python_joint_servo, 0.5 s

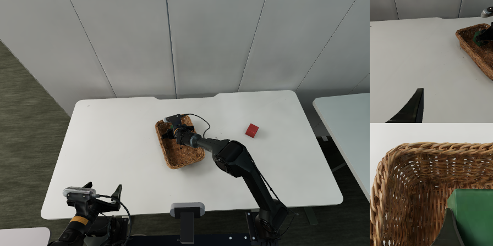R joints 45 135 -96 -50 26 67, 460 40 64, 61 17 -77, 27 -96 0, 49. L joints -3 -2 -29 -7 63 4, 106 280 293, 86 -14 -49, -15 -99 2, 101. Camera -91 -4 980, 54 0 -84, -4 -100 -2
right.servo_j([0.780, 2.364, -1.673, -0.866, 0.458, 1.161])
right.gripper.move(0.049)
left.servo_j([-0.044, -0.028, -0.504, -0.121, 1.099, 0.070])
left.gripper.move(0.101)

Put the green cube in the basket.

right.servo_j([0.779, 2.385, -1.666, -0.932, 0.437, 1.227])
right.gripper.move(0.005)
